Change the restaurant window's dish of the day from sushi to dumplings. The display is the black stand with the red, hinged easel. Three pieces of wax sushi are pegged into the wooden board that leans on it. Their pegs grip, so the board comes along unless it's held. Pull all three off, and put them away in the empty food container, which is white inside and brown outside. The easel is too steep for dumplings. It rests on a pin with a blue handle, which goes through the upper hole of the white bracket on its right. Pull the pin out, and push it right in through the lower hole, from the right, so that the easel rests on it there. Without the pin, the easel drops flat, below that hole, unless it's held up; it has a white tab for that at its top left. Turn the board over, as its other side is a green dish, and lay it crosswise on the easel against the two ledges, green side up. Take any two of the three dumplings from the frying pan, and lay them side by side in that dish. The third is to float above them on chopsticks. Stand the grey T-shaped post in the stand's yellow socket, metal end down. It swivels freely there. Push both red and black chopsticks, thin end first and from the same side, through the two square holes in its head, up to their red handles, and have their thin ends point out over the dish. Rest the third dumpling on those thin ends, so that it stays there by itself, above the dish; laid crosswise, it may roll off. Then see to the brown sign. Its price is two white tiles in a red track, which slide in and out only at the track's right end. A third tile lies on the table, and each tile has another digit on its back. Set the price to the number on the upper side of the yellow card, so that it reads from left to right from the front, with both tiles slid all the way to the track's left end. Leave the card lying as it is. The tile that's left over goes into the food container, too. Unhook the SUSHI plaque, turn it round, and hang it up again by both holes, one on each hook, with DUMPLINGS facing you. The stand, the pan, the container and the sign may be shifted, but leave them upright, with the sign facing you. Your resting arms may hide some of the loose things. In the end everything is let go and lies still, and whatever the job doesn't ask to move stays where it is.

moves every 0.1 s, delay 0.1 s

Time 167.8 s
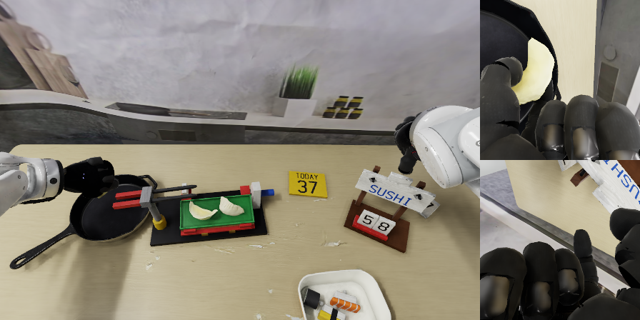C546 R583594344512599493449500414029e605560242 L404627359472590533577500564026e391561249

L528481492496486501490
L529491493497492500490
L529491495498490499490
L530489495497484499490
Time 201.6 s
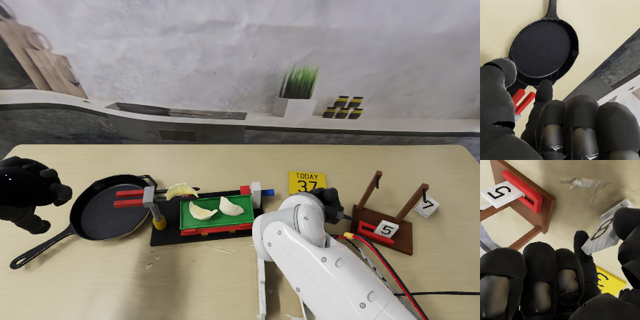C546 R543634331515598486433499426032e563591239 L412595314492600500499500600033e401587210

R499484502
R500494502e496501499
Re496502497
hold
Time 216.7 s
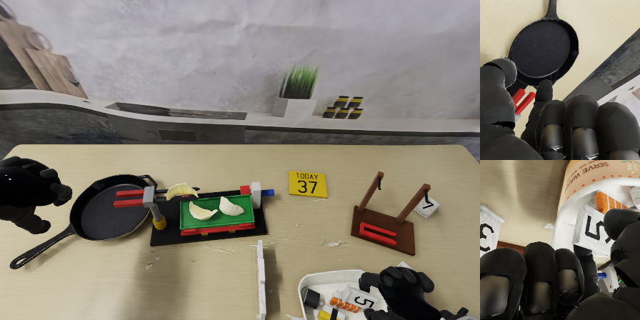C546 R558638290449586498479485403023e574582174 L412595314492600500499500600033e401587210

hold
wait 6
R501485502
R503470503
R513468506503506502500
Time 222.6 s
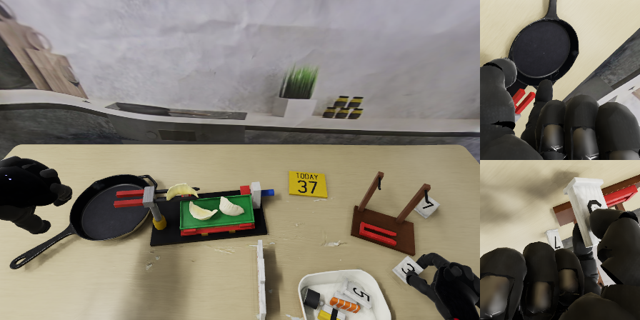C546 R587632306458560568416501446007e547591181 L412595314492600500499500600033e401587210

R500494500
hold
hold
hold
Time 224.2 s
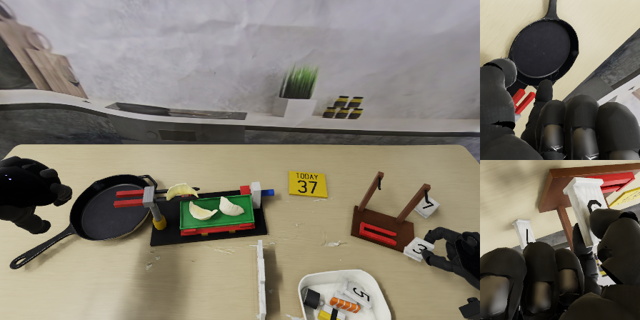C546 R597631317432559543450505414007e575590195 L412595314492600500499500600033e401587210

R507503510500493500496
R504506510500491500496
R508503512501492499496
R504502508500495500496
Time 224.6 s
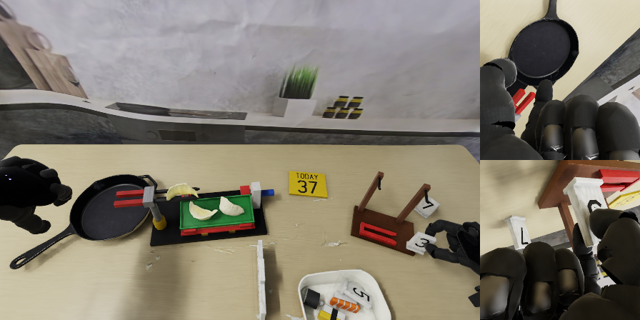C546 R600631321428559536460506409007e582589203 L412595314492600500499500600033e401587210

R501505505
R498506504
R497506505
R497506505
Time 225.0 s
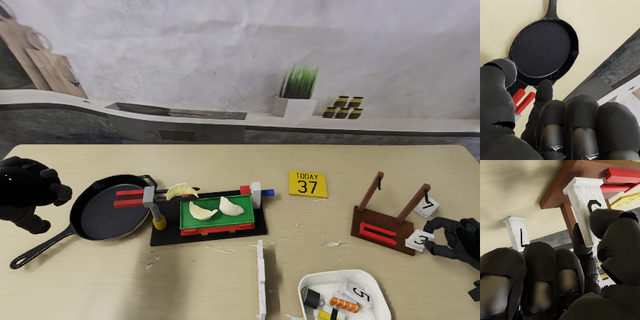C546 R600633323428560535461505408007e584588206 L412595314492600500499500600033e401587210

R497506505
R497505503e505497504
R498502502e505497501
R499502500
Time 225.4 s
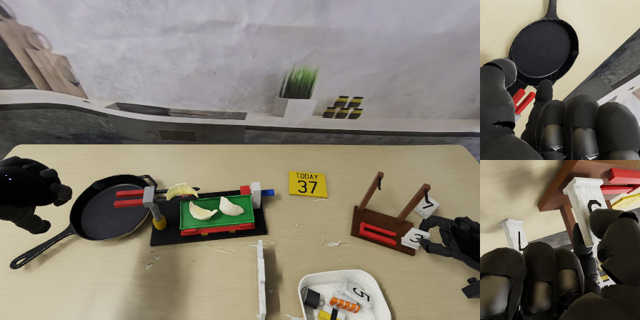C546 R599635324427559535461506408007e585588208 L412595314492600500499500600033e401587210

R499502499
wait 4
R499503500502498499496
R498505500503497498496
R496504501
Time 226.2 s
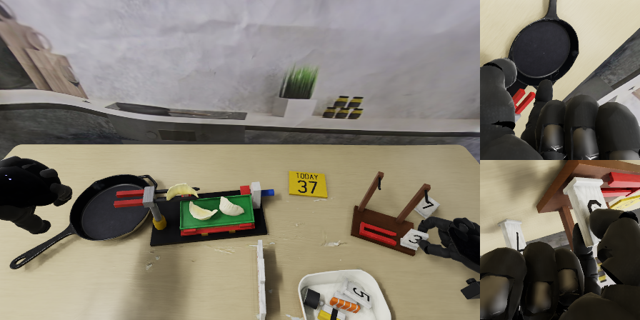C546 R599636324428560534463508407007e585588208 L412595314492600500499500600033e401587210

R493501503
R490499505
R488499505
R488499505
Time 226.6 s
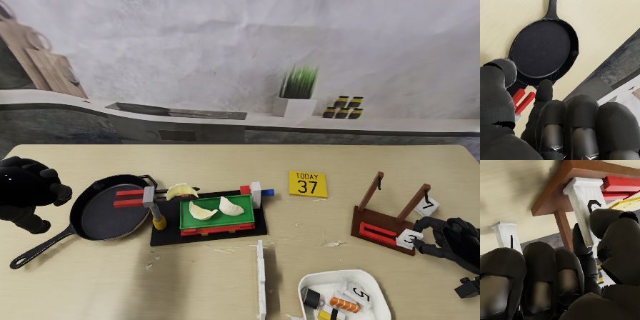C546 R595636326428560534463508407007e584589209 L412595314492600500499500600033e401587210

R490500504
R491500503
R492500504
R492500504
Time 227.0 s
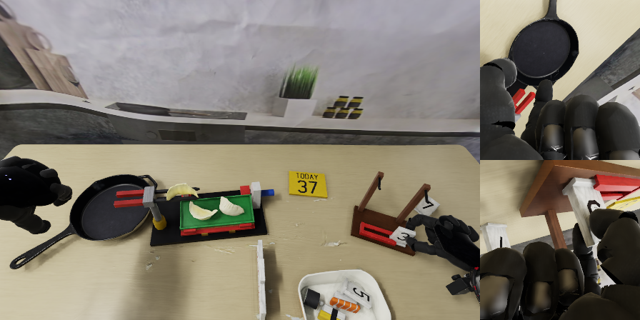C546 R593636327428560534463508407007e583589209 L412595314492600500499500600033e401587210

R491500504
R493500503
R496500501500500500519
R498500500500500500519
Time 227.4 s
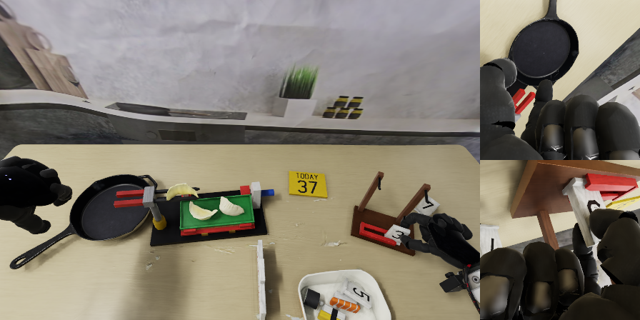C546 R590636328428560535463509408013e582590209 L412595314492600500499500600033e401587210

R499500500500500500510e504498499
Re504498499
hold
hold
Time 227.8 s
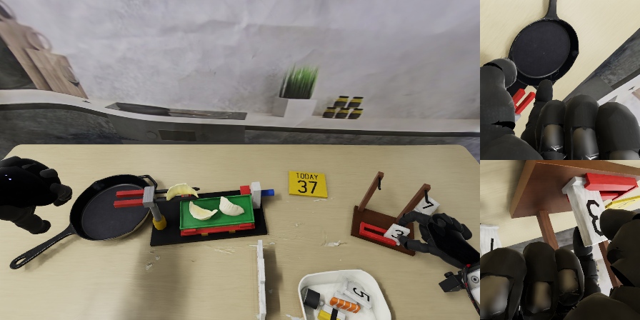C546 R590636328428560535463508408019e583589209 L412595314492600500499500600033e401587210

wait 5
R513500495
R526500490
R523510492495501501500
R510519496491501503500
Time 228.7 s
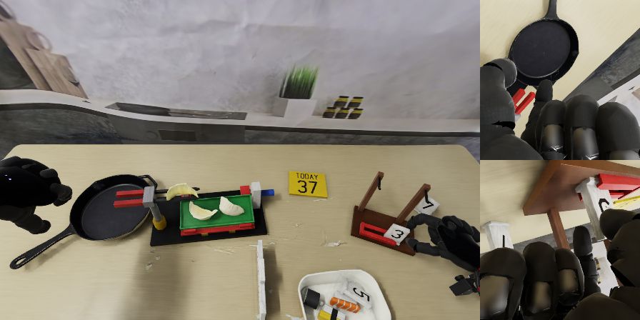C546 R597637325427560533463506407019e585588209 L412595314492600500499500600033e401587210

R502513500494500502479
R501504501498500501479
hold
hold
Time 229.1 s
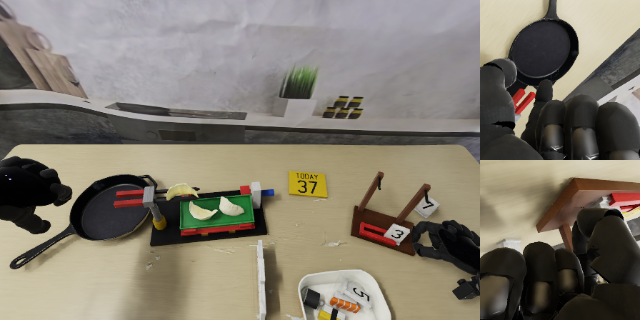C546 R597641325426560530463500407000e586588211 L412595314492600500499500600033e401587210

hold
R495500502
R490500504
R486500505
R486500505
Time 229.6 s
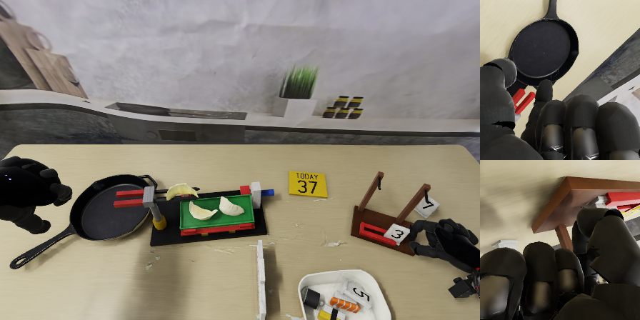C546 R594641326426560530463500407000e585588211 L412595314492600500499500600033e401587210

R485500506
R483500506
R482500506
R483499506
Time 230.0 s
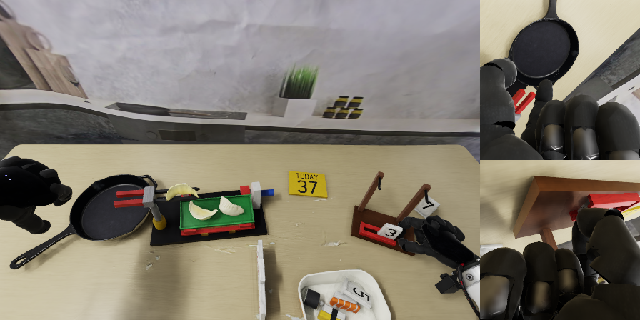C546 R588641329426560530462500407000e582590211 L412595314492600500499500600033e401587210

R483500507
R483500507
R489499504
R499500500
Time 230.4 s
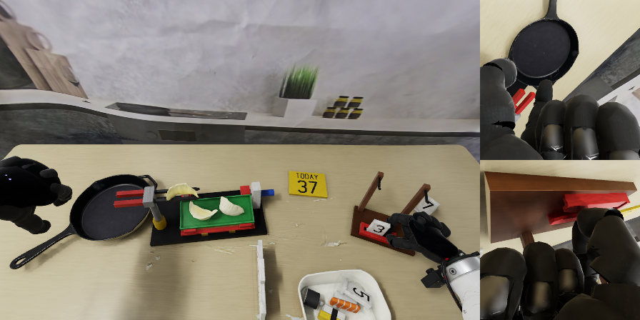C546 R583641331426560530463500407000e580591211 L412595314492600500499500600033e401587210

R506500497
R508500496
R509500497
R509501497
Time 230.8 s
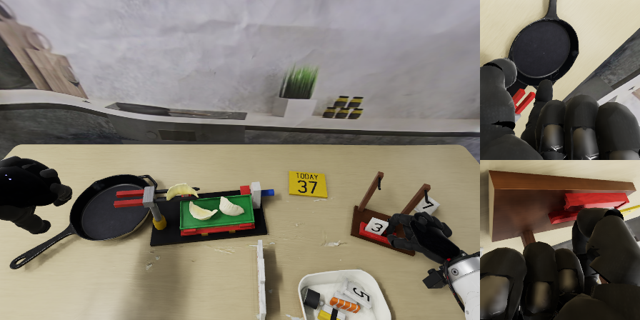C546 R585641330426560529463500407000e581590211 L412595314492600500499500600033e401587210

R509500497
R508500497
R505500498
R503500499
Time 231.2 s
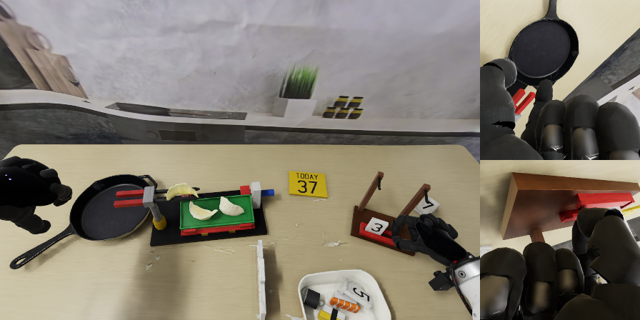C546 R587641329426560529463500407000e582590211 L412595314492600500499500600033e401587210

hold
hold
R511490494500501500514
R521481489500502500506
R530483497501509499500
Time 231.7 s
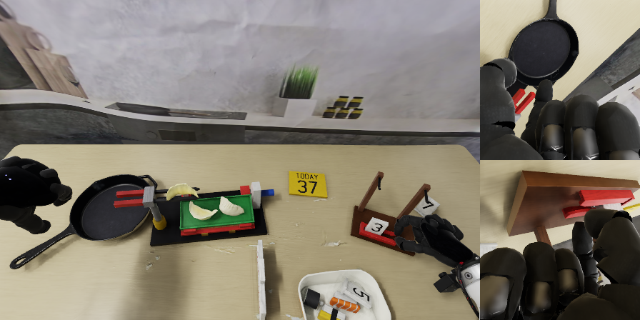C546 R591637327426560530462500408005e582590209 L412595314492600500499500600033e401587210

R533490506501515499500
R518495506501510500505
R519496508501510500509
R527496512500515500506
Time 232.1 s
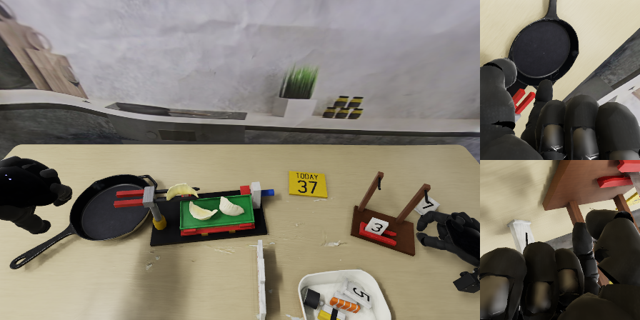C546 R604635330434560545443500417006e581590208 L412595314492600500499500600033e401587210

R532495514501517499508
R531494514501517499507
R529495513501516500509
R524496511501513500506
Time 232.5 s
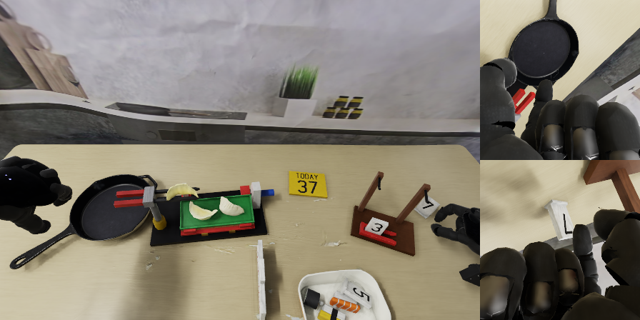C546 R615633334446560559427501431015e579591211 L412595314492600500499500600033e401587210

R519497509500511500500
R510498505500506500500
R508498505501504500507
R510499505501505500507
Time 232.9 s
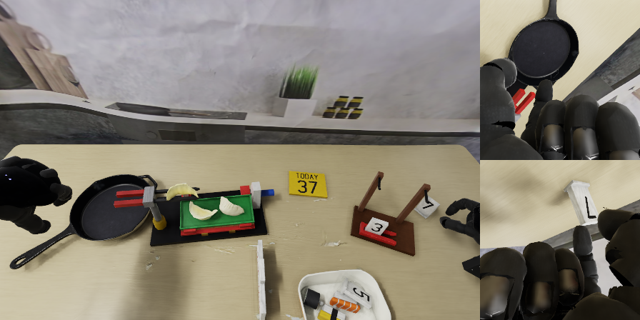C546 R621632337453560564420501440020e578592214 L412595314492600500499500600033e401587210

R510499505500506500500
R508499504500505500500
R507498503500504500500
R507499503500504500500
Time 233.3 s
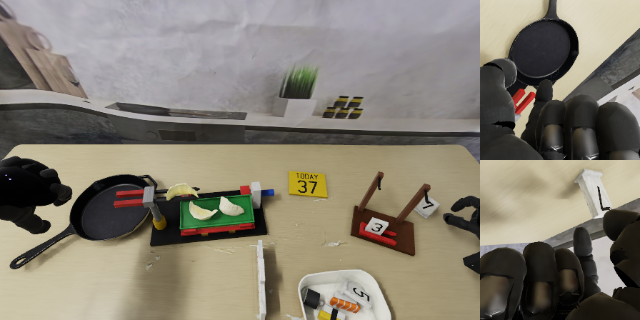C546 R624632338457560567416501445023e577592216 L412595314492600500499500600033e401587210

R507499503501504500500
R506499503501503500500
R504500502
R502500501
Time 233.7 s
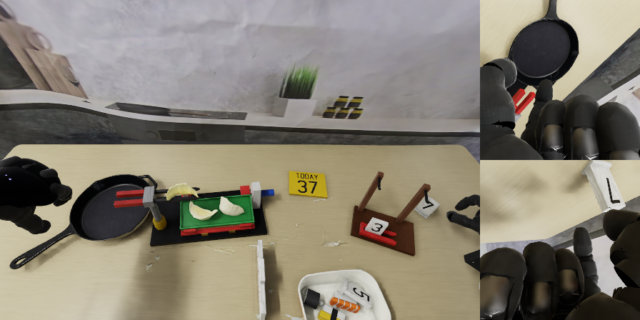C546 R626632339460560569414501449023e576592218 L412595314492600500499500600033e401587210

hold
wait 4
R496507510
R491514518499501500500
R487515520
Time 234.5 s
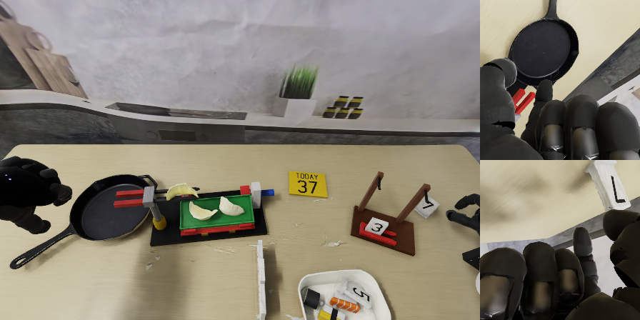C546 R626634342461560570414502450023e576592221 L412595314492600500499500600033e401587210

R488513517
R490512515
R489512515
R492507509500499500475
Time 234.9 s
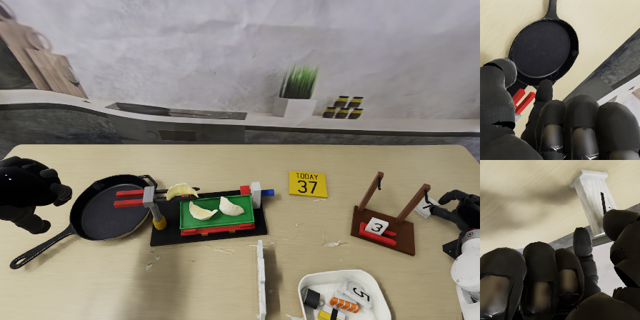C546 R622639349461560570413502450015e575591228 L412595314492600500499500600033e401587210

R495503504500500500475
R498502501
R497502500
R497502500
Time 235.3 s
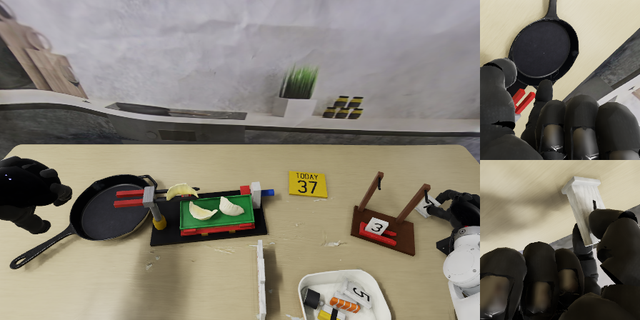C546 R622639350461560570413502450007e574591229 L412595314492600500499500600033e401587210

R498494500
R498486500
R498480500
R499479500
R499488500
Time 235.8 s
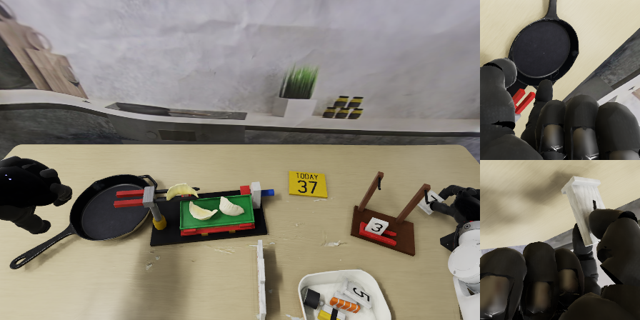C546 R621633350461561569413502450007e574591227 L412595314492600500499500600033e401587210

R499496500
R499501499
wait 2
R492501488500491500497
R485501478501483500497
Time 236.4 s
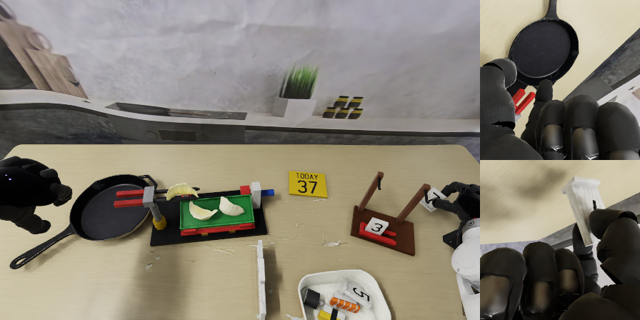C546 R619631349457560568416502445007e576591224 L412595314492600500499500600033e401587210

R487502471500482499497
R485502472500481499497
R485501472501481499497
R486502472500482499497
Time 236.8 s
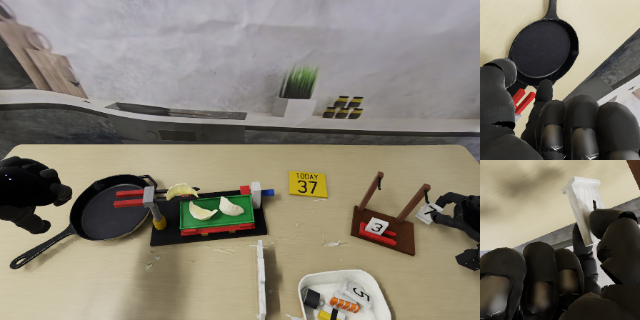C546 R612631337440559554435503424007e582590215 L412595314492600500499500600033e401587210

R485502472500481499497
R486501474500482499497
R492504484500490499497
R492505487500491499497
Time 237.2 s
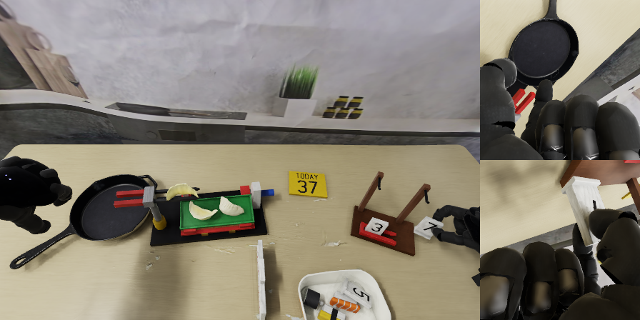C546 R607631328430559540454505411007e587587210 L412595314492600500499500600033e401587210

R489504486500489500497
R492503487499491500497
R492503489499493500497
R495503494500495499497
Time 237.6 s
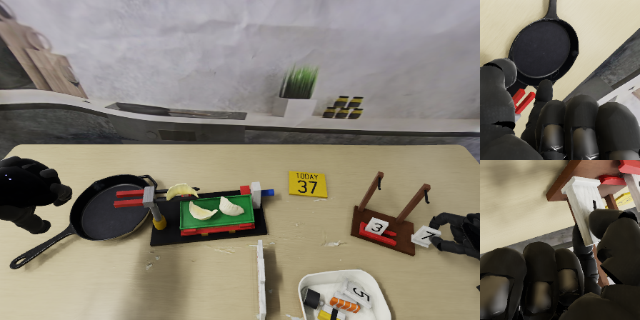C546 R603632323425559530466505406007e590585210 L412595314492600500499500600033e401587210

R496505498e508495500
R495505501e507495500
R493507501
R493507501
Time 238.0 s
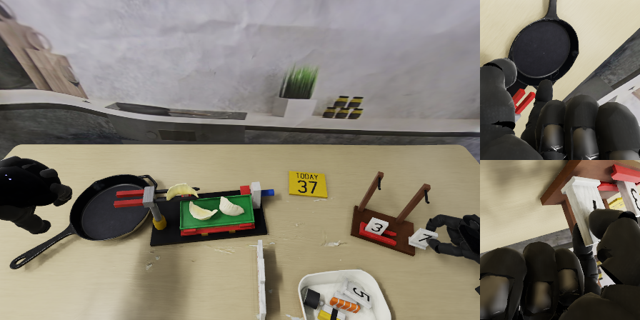C546 R601633323425560529468506405007e591584210 L412595314492600500499500600033e401587210

R493505502
R494504502500499500497
R496503501
R499501501
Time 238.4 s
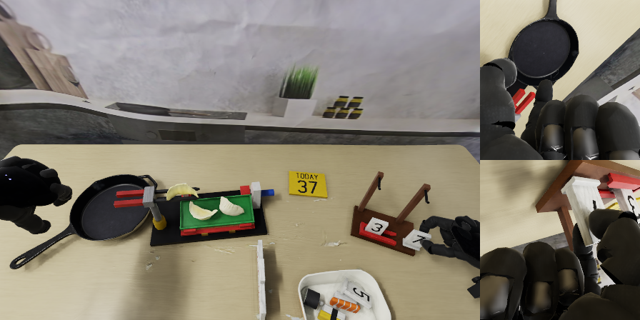C546 R600635324425560528468506405007e591585210 L412595314492600500499500600033e401587210

hold
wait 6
R498502500
R497504500499501500497
R494503502
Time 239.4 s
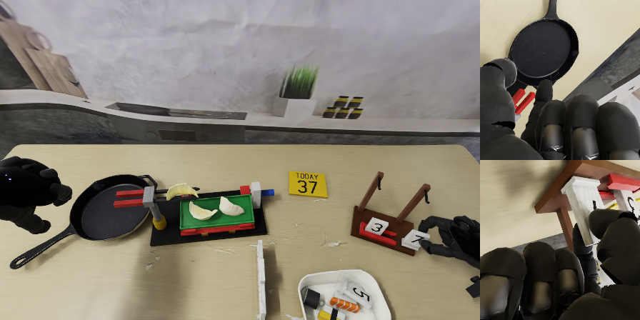C546 R599636324425560528468505405007e590585210 L412595314492600500499500600033e401587210

R490501503
R488500504
R486501504
R486501504
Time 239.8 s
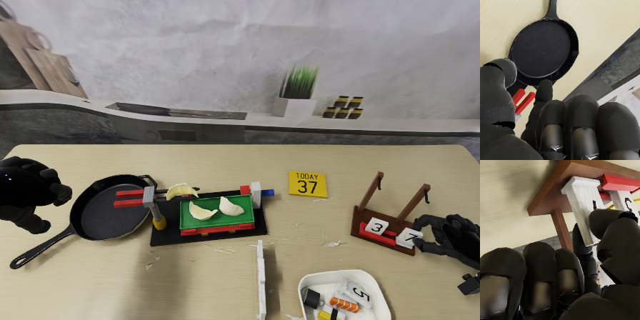C546 R595636326425560529468505406007e589586210 L412595314492600500499500600033e401587210

R486500504
R491500502
R492500502
R491500503
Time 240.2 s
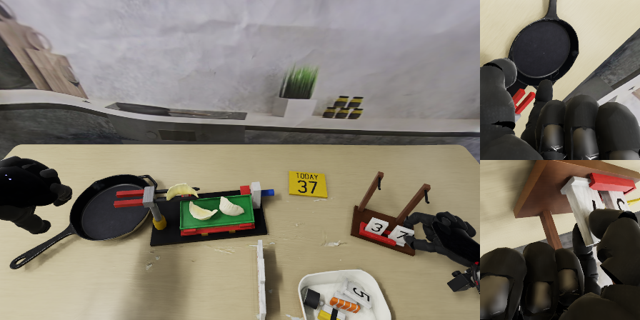C546 R592636327425560529468505406007e588587210 L412595314492600500499500600033e401587210

R490500503
R493500502
R493500502
R493500502
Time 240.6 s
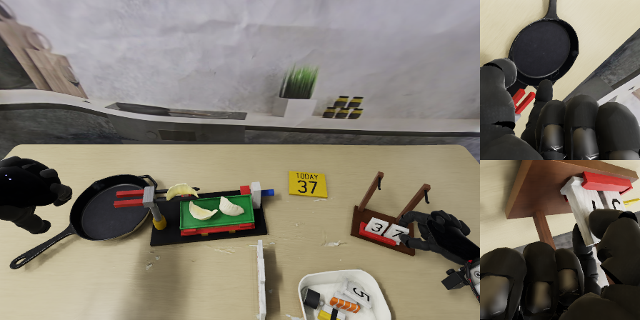C546 R589636328425560529467505406007e587587210 L412595314492600500499500600033e401587210

R493500502e502499499
R493500502
R495500501500500500519
R497500500500500500519
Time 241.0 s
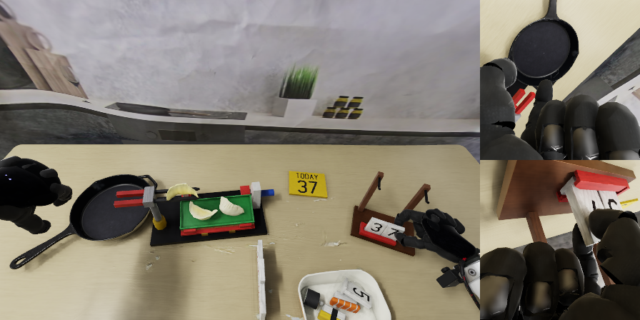C546 R588636329425560529468505406009e587587210 L412595314492600500499500600033e401587210

R498500499500500500510
hold
hold
hold
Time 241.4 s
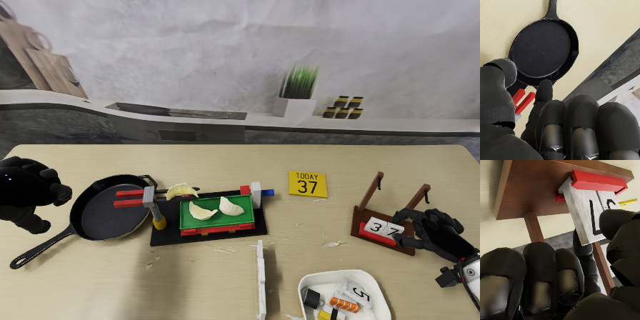C546 R587636328425560528468505405018e588587210 L412595314492600500499500600033e401587210

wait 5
R512500495
R521500491
R522501492
R511508497498503501500
R505514499497505502500
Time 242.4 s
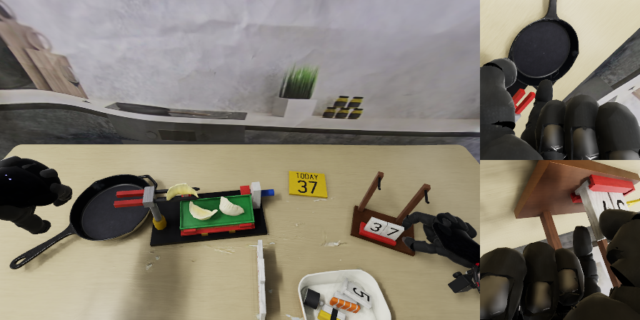C546 R593637326426560529466504406018e589586210 L412595314492600500499500600033e401587210

R502514500497504502500
R501509500498502501500
R500503501499501500479
R500501501500500500479
